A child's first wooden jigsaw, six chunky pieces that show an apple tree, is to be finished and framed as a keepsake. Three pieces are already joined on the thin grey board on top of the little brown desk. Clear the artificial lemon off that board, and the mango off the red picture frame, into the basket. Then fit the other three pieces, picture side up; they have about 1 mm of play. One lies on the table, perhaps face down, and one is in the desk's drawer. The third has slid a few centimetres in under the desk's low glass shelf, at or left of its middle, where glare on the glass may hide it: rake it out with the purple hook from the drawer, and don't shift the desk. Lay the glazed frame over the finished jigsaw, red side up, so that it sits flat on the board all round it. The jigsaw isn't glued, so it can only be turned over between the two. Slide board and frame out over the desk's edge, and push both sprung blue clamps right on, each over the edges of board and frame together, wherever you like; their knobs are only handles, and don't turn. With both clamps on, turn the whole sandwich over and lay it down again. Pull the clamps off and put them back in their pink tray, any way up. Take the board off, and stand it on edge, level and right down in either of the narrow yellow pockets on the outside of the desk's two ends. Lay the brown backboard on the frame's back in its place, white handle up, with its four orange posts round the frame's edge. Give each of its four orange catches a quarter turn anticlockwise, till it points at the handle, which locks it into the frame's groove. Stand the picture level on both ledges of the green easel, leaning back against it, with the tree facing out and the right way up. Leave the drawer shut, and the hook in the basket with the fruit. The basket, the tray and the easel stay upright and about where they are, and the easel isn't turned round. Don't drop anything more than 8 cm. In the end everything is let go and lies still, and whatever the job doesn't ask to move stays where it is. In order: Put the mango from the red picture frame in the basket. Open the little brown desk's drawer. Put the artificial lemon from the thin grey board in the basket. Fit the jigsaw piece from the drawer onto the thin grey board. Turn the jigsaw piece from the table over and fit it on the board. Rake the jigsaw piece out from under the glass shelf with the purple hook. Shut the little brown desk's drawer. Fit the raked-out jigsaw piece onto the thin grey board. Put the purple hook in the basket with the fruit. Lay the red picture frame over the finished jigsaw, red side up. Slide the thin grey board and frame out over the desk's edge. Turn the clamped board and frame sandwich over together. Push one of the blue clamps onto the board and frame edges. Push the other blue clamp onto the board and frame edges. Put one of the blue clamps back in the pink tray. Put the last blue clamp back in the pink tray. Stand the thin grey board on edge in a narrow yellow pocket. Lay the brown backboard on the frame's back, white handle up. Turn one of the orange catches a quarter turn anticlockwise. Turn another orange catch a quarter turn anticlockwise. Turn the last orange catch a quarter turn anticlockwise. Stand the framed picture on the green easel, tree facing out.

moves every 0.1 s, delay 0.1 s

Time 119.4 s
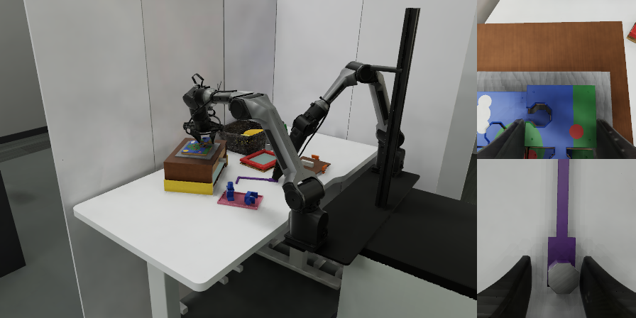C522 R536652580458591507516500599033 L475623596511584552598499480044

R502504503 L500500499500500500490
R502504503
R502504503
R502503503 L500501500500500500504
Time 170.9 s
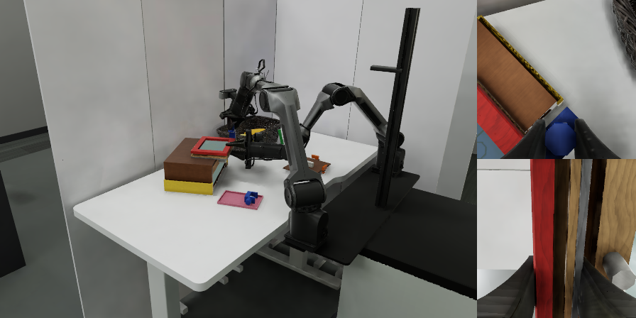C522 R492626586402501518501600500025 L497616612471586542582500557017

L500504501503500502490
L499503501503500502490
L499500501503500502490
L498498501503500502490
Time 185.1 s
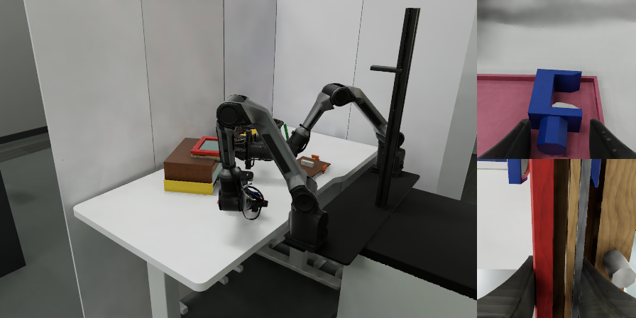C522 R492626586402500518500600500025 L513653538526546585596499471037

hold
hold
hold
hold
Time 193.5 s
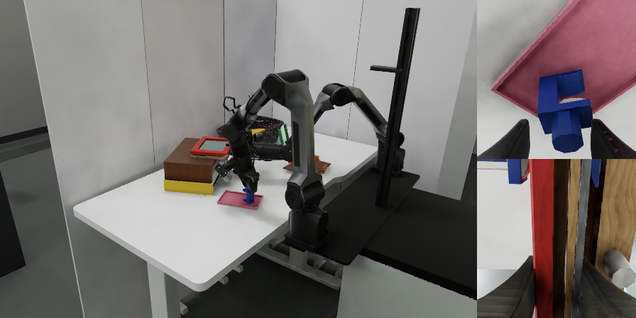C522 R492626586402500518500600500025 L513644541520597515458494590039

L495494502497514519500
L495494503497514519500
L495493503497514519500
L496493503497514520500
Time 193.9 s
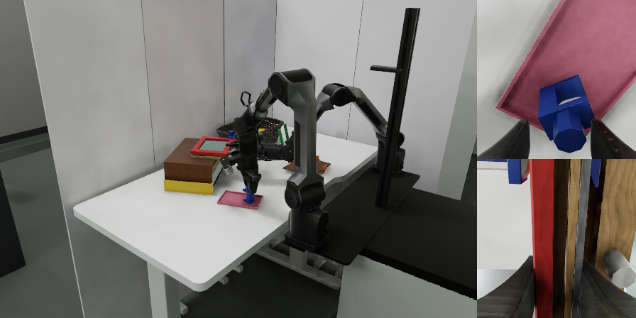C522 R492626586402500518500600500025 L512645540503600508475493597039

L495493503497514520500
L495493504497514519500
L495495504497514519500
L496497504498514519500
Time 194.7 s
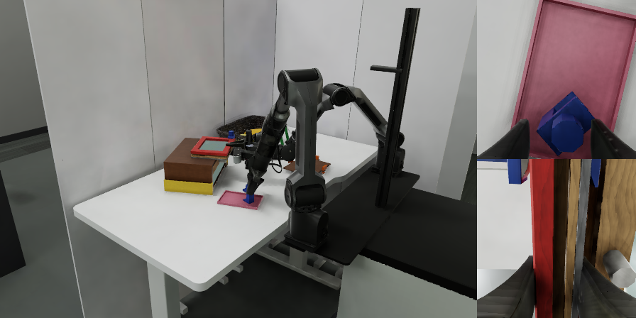C522 R492626586402500518500600500025 L511646541467594503510500600039

L498498502500501503500
L499498502
L498497502
L498497501
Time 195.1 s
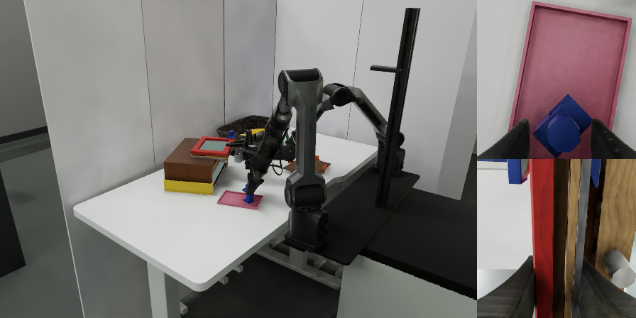C522 R492626586402500518500600500025 L511646541464593505513500599039

L498497501
L498497501
L499497501
L499498501
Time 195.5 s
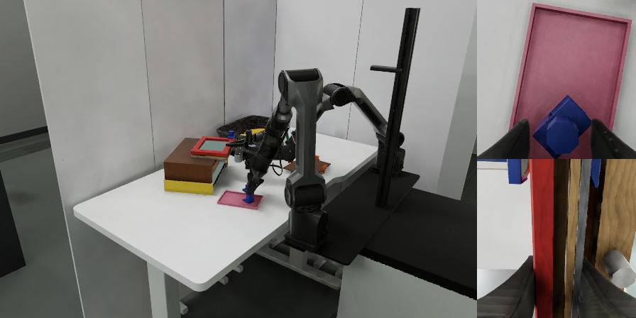C522 R492626586402500518500600500025 L511646541463593505513500599039

L499498501
L499499501
L500499501
hold
L500499501500500500470
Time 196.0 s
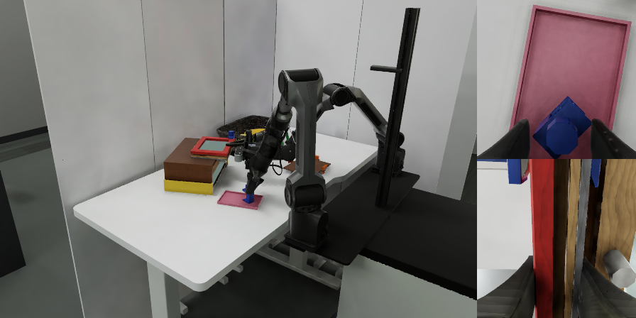C522 R492626586402500518500600500025 L511646541463593504512500599039

L500500500500500500470
L500501500500501500482
L501502498500500499492
L501502498500500499492
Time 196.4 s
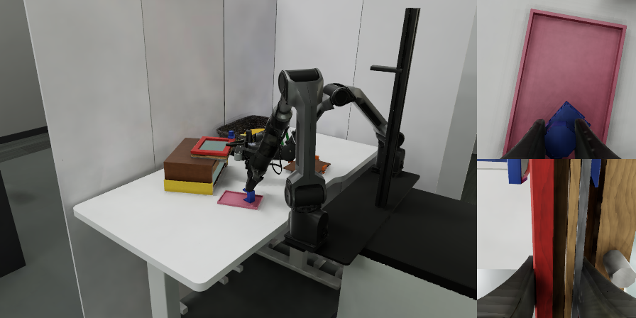C522 R492626586402500518500600500025 L510645542462592505512500599018

L501502498500501500492
L499483499499502499490
L497465500499504499490
L491463506498510497490
L487468512498515496490
L483476515498520495490
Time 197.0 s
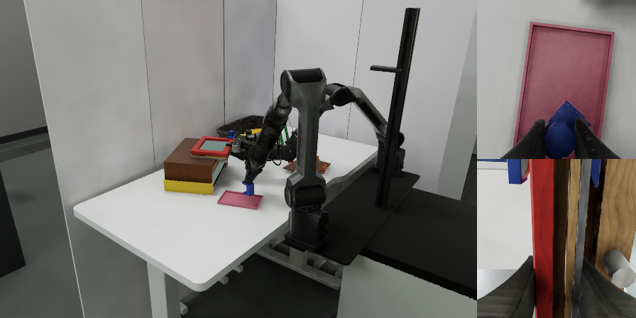C522 R492626586402500518500600500025 L510638542464593505517501599018

L482479517499522496490
L481479517500523497490
L481478517501523498490
L480478517501523499490
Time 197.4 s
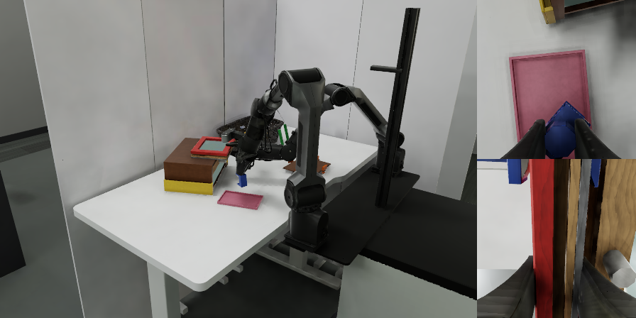C522 R492626586402500518500600500025 L503632548471595512542502591018

L479478516502523500490
L478478515503523501490
L477477514503523502490
L476476514504523503490
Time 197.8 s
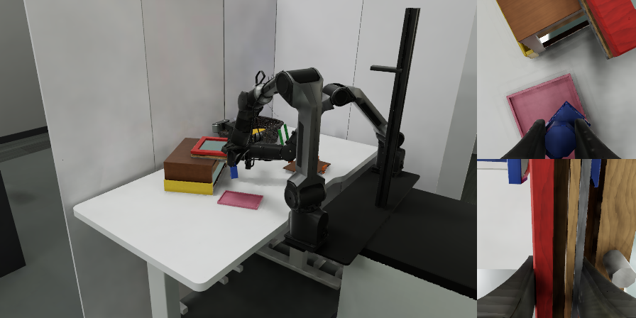C522 R492626586402500518500600500025 L497626552476595519564500577018

L476475514504523504490
L483482513504517503490
L490490512503511502490
L495496512503506501490
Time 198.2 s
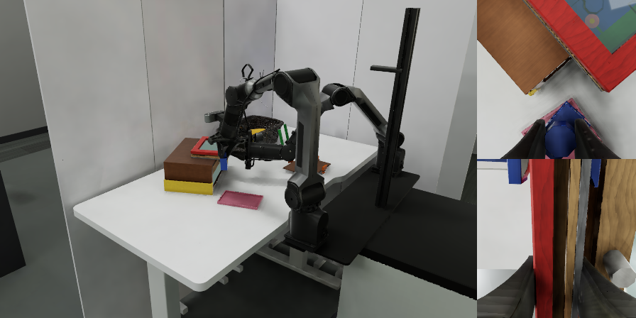C522 R492626586402500518500600500025 L490621555478594527579500562018

L496497513503504502490
L495496514504503502490
L494495515504503503490
L494493512504502502490
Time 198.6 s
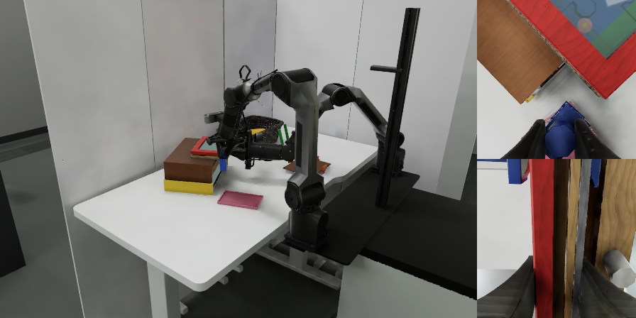C522 R492626586402500518500600500025 L490622557480594528582501557018

L496493510504501502490
L497492509504501502490
L497492508504501502490
L497493508504500501490
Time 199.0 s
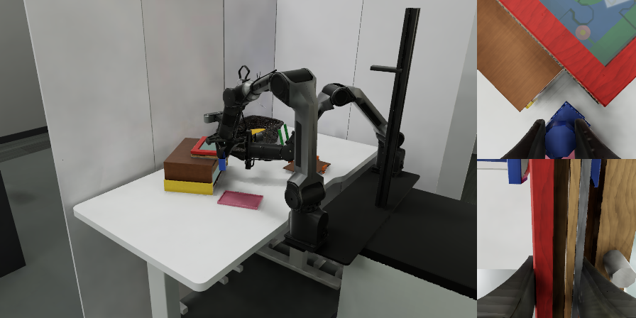C522 R492626586402500518500600500025 L489622558480594529583501556018

L497493507503500501490
L498493506503500501490
L498496504
L499498502
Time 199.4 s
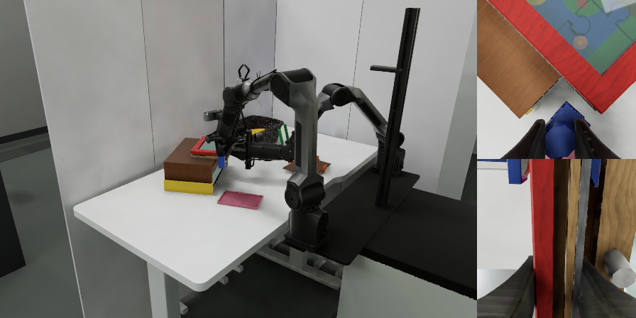C522 R492626586402500518500600500025 L489621559479593531583500556018

hold
hold
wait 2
L498501501500502500490
L496502503500505500490
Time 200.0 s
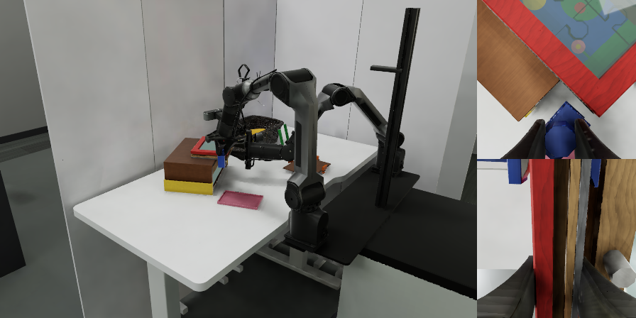C522 R492626586402500518500600500025 L488620560479592532583500556018

L497503505500505500490
L498503506500505500490
L500503506
L501502506499501500490
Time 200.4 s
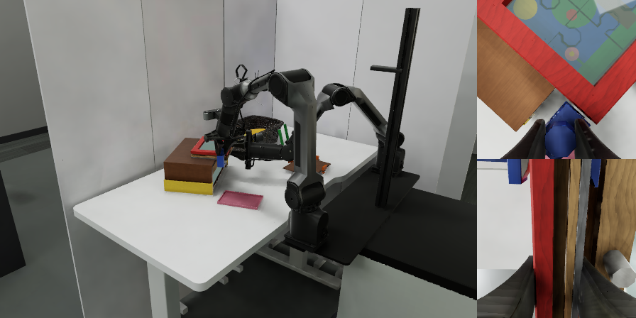C522 R492626586402500518500600500025 L488621561481592533586500551018

L501502508
L502502510
L504501515
R500500497 L506501520
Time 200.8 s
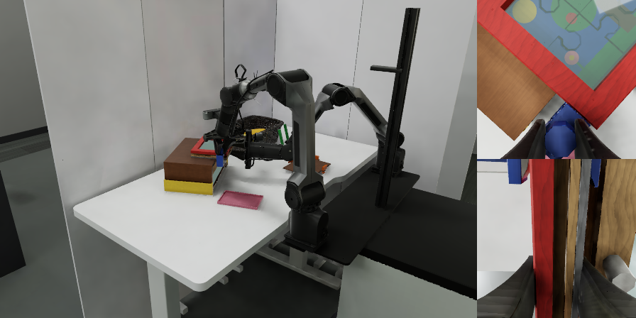C522 R492626587402500519500600500025 L487621563480593532586500551017

R500500495 L507501523
R500500493 L508500525
R500500490 L509500523
R500500487500496500490 L510500519
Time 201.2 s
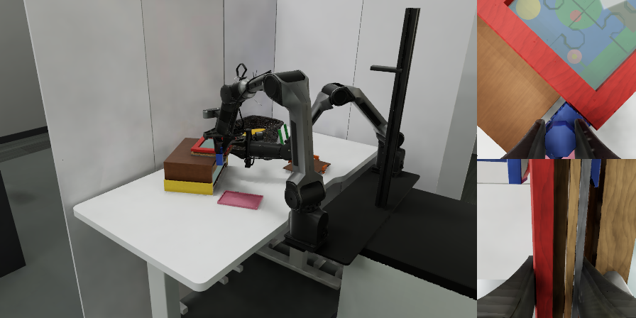C522 R492626590403500522500600500025 L487621567480593530586503551017

R500500484500496499490 L510500516503501499490
R500500483500495499490 L510500515503501499490
R500500482500495499490 L510500515503501499490
R500500482500495499490 L509499511504501499490
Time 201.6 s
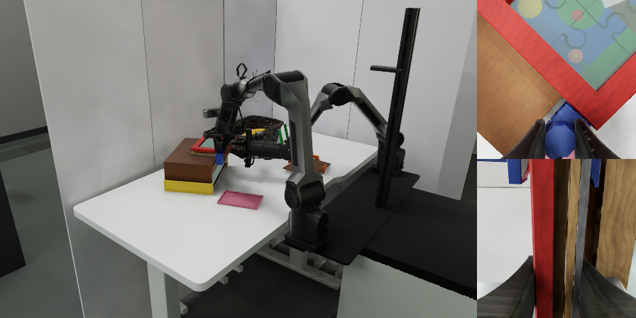C522 R492626591403500523500600500025 L487621567479594529586503552017

R500500482500495500490 L508499508504501499490
R500500483500495499490 L507499506504501499490
R500500483500496499490 L506499504504501499490
R500500483500496499490 L506499501504501499490
R500500483500496499490 L505500499503501499490
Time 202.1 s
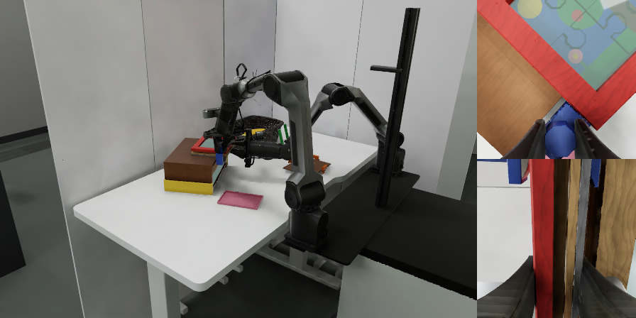C522 R492626591403500523500600500025 L487621567480593530586502552017

R500500486500496500490 L505499501503501500490
R500500490500497500490 L505498504503500500490
R499500492 L504498506504500500490
R499500493 L504498507504500500490
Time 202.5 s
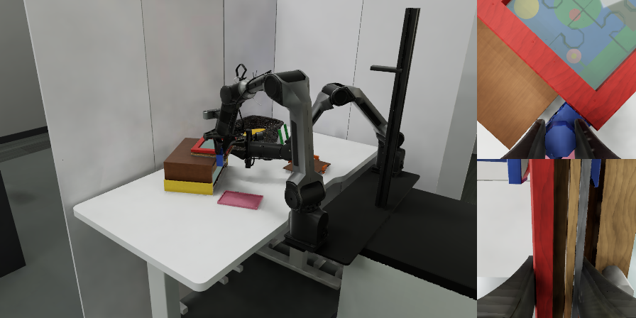C522 R492626589402500521500600500025 L487622565480594529586502551017

R500500493 L504498507504500500490
R500500493 L504498508503500500490
R499500493 L504498507503500500490
R499500494 L504498507503500500490
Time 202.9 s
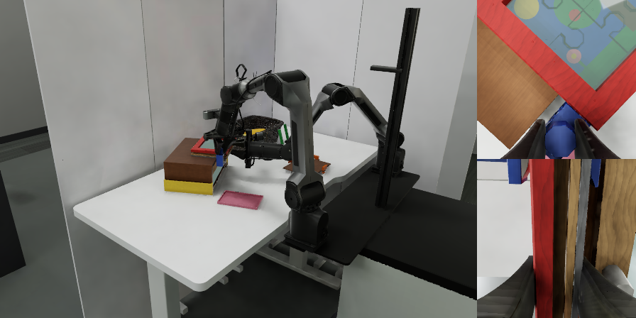C522 R492626589402500521500600500025 L487622565480593530586502551017

R499500494 L503498501
R499500493 L502498496
R499500494 L502498496
R499500496 L501498495
L500497495503500501490
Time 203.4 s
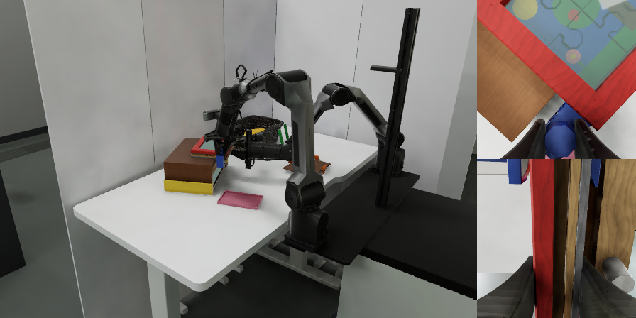C522 R492626587402500520500600500025 L488622563480593530586501551017

L499497494503500502490
R500500503 L499496496503500502490
R500500504 L498496496503500502490
R500500506 L498495494503500503490
